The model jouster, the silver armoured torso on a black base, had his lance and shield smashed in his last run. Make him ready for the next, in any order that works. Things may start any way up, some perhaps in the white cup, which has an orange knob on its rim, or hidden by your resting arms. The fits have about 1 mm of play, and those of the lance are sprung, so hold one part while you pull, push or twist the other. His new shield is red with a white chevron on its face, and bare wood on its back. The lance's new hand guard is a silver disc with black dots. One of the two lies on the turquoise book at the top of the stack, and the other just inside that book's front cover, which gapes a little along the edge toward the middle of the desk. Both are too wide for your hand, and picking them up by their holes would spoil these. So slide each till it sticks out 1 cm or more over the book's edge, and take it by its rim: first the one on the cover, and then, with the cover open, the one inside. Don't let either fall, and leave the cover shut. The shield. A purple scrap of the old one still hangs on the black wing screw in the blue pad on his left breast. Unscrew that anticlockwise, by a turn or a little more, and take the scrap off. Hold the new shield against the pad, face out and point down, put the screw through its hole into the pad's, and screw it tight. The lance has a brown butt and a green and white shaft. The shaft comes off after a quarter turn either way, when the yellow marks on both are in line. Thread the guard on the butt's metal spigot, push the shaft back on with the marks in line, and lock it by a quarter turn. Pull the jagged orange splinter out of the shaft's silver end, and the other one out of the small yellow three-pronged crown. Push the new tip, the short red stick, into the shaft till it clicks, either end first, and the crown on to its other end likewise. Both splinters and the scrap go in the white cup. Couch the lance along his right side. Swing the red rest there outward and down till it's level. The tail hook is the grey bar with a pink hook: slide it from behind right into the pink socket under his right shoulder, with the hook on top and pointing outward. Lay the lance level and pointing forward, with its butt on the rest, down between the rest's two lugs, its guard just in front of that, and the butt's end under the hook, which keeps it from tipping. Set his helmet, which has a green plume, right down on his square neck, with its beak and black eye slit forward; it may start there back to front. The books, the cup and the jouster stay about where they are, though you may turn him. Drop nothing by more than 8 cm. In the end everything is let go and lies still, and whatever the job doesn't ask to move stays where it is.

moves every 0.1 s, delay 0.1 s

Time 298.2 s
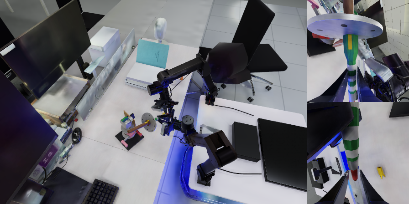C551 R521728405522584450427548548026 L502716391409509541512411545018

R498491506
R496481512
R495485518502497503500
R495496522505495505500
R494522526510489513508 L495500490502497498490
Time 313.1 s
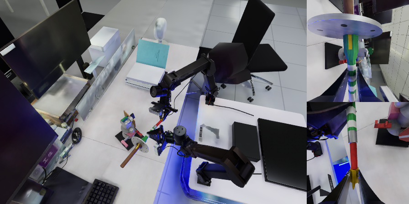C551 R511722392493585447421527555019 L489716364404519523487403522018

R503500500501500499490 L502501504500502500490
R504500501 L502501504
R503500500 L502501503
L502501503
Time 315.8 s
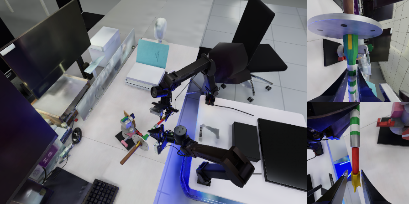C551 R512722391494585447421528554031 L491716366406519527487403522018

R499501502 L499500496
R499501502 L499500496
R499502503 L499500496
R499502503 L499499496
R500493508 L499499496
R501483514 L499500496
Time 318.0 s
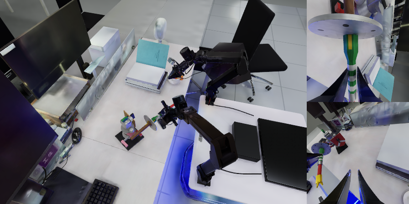C551 R522707467421550464484539591014 L505718397433567531450428547018

R506494560496519511489 L490511502
R506493560497519511500 L493507500
R507493561498518512500 L495502497
R507493561498518512500 L496501495
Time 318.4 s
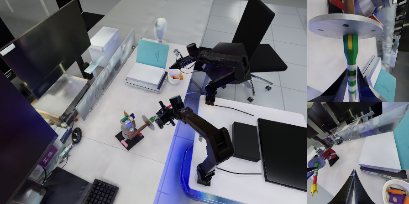C551 R525705490409537483501543590000 L503723400433567531450428547018

R507493561499517512500 L497500494
R507492562500517512500 L497500494
R508492561501517511500 L498501494
R508492559502517511500 L498500495
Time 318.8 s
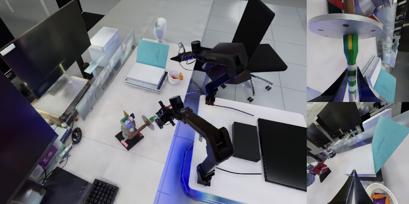C551 R528703513403523504514546588000 L503723400433567531450427547018

R508493553503515509500 L497500495
R508494549503513508500 L497500494
R507495539502511507500 L497500494
R505494532502510506500 L497499495
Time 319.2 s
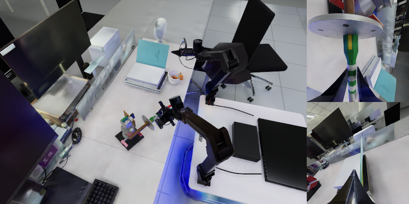C551 R531701530403512519523546586000 L503723400433567531450428547018

R504494524502508504500 L497500495
R504496520501506503500 L498500495
R503498513501505501500 L498499495
R502499509501504501500 L497499494
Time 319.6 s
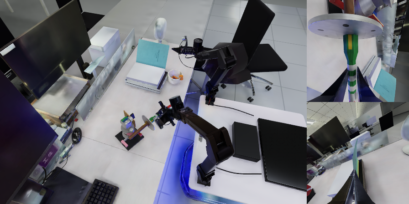C551 R532700537404507525526546585000 L503723400433567531450428547018

R502499507501503500500 L497500494
R502499506 L497500494
R502501506 L497500494
R502502505 L497500494
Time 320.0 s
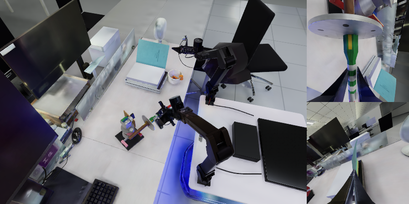C551 R532699538404507526526546585000 L503723400433567531450428547018

R502502506 L498499495
R502502506 L498499495
R502501505 L498500495
R502501505 L497500495
R502502506 L497499495
R502502506 L498500495
R502501505 L498500495
R502501505 L498499495
R502501505 L498499495
R502501506 L498500495
R502501506 L498500495
R502501505 L497500495
R502502505 L497499495
R502502506 L498499495
R502502505 L498499495
R502502505 L498500495
R502502505 L498500495
R502502505 L497499495
R502502505 L497499495
R493502508 L498501492501500498490
R483502510 L498503490504500495490
R476500509 L497506491503500496490
R475497506502500500500 L497508494502500498490
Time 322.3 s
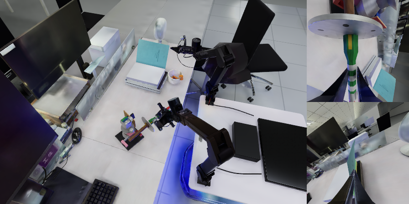C551 R528701540404508528528546584000 L502724398435569533447428546018

R480491490510500494500 L494506493
R484485475517499488500 L491503491
R486484465522498483500 L488500488
R486489461525498480500 L488501487
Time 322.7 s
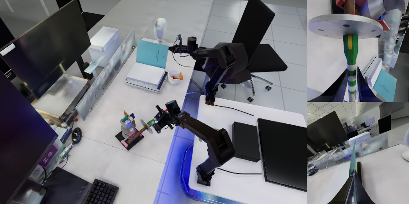C551 R521696535405513528531532589000 L500727396437569535446428544018

R487498461526500478500 L489502488
R488502461528501478500 L489502488
R488506462529502479500 L490503489498499502490
R488509464530503481500 L491504490497499503490
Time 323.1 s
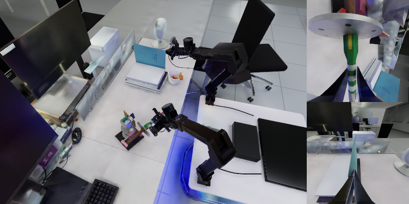C551 R515694518409526533532493595000 L496727392436569534446428544018

R489513466530504482500 L494507494494498506490
R490517467530505482500 L495510496491497509490
R490521469529504482500 L496510496491496509490
R490523471528503482500 L497507496493497507490
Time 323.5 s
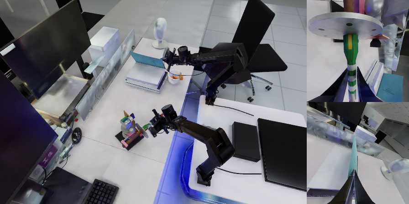C551 R510697505416532543528457586000 L494730391432567530450427547018

R491527474526501481500 L497503496495497504490
R492529475525500480500 L498502495497498502490
R493532479523500479500 L498501495498498501490
R494535481522500479500 L498500495
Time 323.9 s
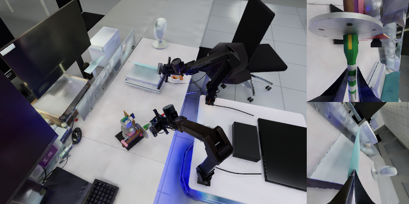C551 R505710491425537555509423564000 L494731391428564527454427550018

R496533487519502481500 L498500495
R496529490517502483500 L498501495
R498521495513503488500 L499501496
R499516497510503491500 L499500496
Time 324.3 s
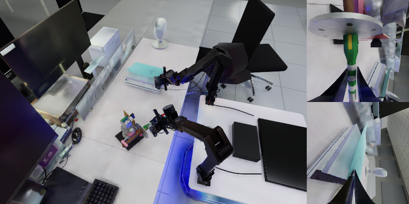C551 R503723485435541564488411545000 L493731391428564527454427550018

R499514499508503494500 L499500496
R499515499508502494500 L498501495
R500514499507502495500 L498501495
R500513500506502495500 L498500495
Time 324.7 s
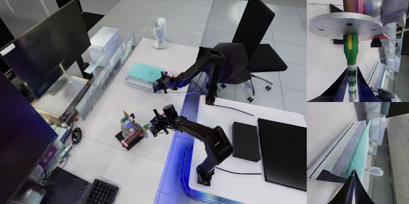C551 R503730484440541569480409536000 L493731391428564527454427550018

R500510500505502497500 L499500496
R500507500504502498500 L499501496
R504498496502501497500 L498501495
R506489493500499497500 L498500495
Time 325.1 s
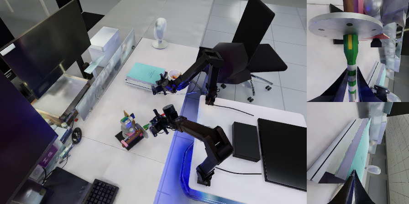C551 R502732484443538573479407531000 L493731391428564527454427550018

R509479490 L498500496
R509471490 L499500496
R510474492 L499500496
R510479495 L498501495
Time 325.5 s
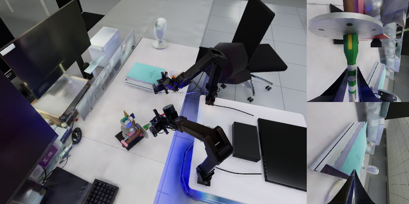C551 R504724480442539571477408532000 L493731391428564527454427550018

R508486497 L498501495
R506489498 L498500495
R504494500 L498500495
R502496501 L499501496
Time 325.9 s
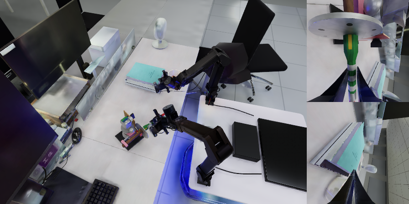C551 R506720478442540571476408532000 L493731391428564527454427550018

R502498502 L499501496
R502497502 L498500495
R502498502 L498500495
R502498502 L498501495
R502498502 L499501496
R502498501 L499500496
R502498501 L498500495
R501498501 L498501495
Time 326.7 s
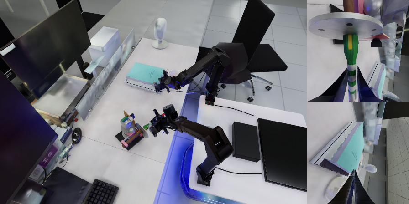C551 R507719478442540572476408532000 L493731391428564527454427550018

R501498501 L498501496
R501499501 L499500496
R501499501 L499500495
R501498501 L498500495
R501498501 L498501495
R501498501 L498501495
R501498501 L499500496
R501499501 L499500496
L498501495
L498501495
L498500495
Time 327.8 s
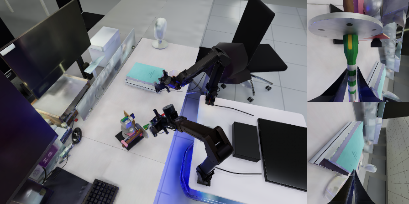C551 R507719479443539572476408531000 L493731391428564527454427550018

L499500495
L499501496
L499501496
L498500495
R504492495500500500520 L498500495498498501524
R508485490500500500520 L498501495498498501524
R510482488500501500533 L499501495498498501519
R511485490500501499521 L500502495
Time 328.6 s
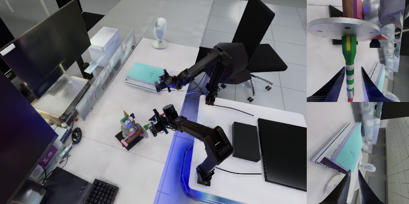C551 R508715476442539572477408531022 L493731391427563527455426550038

R509490493500501499518 L501504495497499499500
R507494496500500499508 L501504495497499499500
R503498499 L508497492497499499500
R501499500 L516491489497499499500
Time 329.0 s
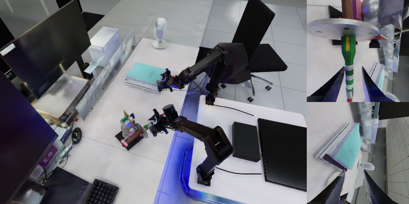C551 R511711473443539572477408532044 L493730391427563527455426550040

L522483487497499499500
L522481485497498498500
L515489487496498498500
L510489489497498498500
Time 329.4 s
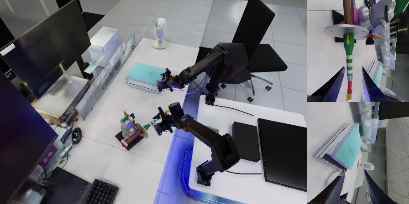C551 R511711473443539572477408532044 L500722389427562527455425549040

L508488491496499498500
L508485492497499499500
L506491492497498499500
L505495491496498499500
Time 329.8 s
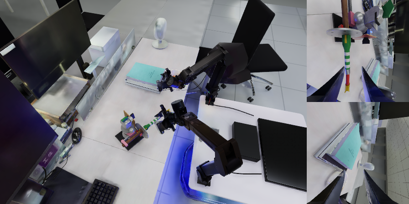C551 R511711473443539572476408531044 L502716388427562528455426549040

L504495492497498499500
L504495493497499499500
L504496493497499499500
L503498493497499499500
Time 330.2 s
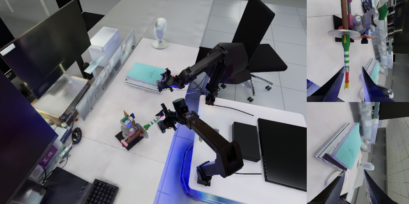C551 R511711473443539572476408531044 L503713387427563527455426550040

L503498493497498499500
L503497493497498499500
L503498493497498499500
L502500493497499499500
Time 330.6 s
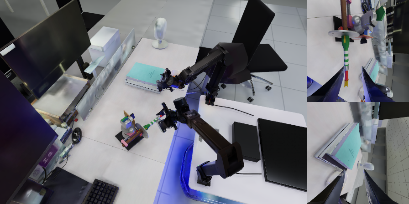C551 R511711473443539572476408531044 L504711387427563527455426550040

L501502494497499499500
L501503494497499499500
L501503495497499499500
L501504495497499499500
L501504495497499499500
L501504495497499499500
L501504494497499499500
L501504494497499499500
L501504495497499499500
L501504495497499499500
L501504495497499499500
L501504495497499499500
L501504494497499499500
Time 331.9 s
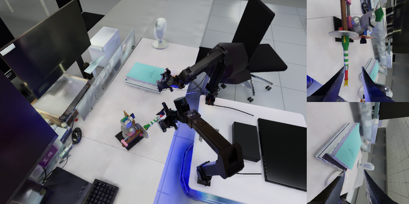C551 R511711473443539572476408531044 L504710387427563527454426550040

L500503495
L500501497
L500501498
L500501498
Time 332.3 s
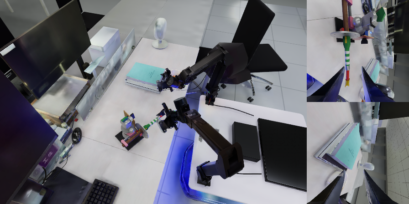C551 R511711473443539572476408531044 L505711386427564526454427551040

L500501498
L500501497
L500501498
hold
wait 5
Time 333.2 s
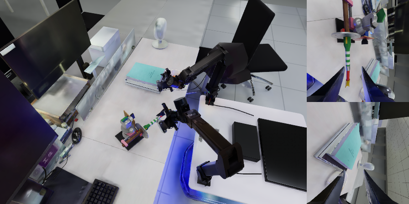C551 R511711473443539572476408531044 L505711386427564525454428551040

hold
hold
hold
hold
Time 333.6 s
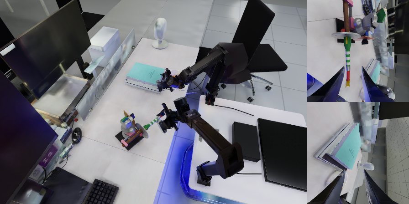C551 R511711473443539572476408531044 L505711386427564525453428551040

hold
hold
hold
hold
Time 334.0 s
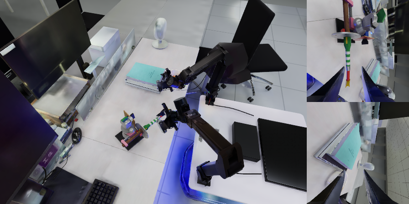C551 R511711473443539572476408531044 L505711386427564525453428551040

done
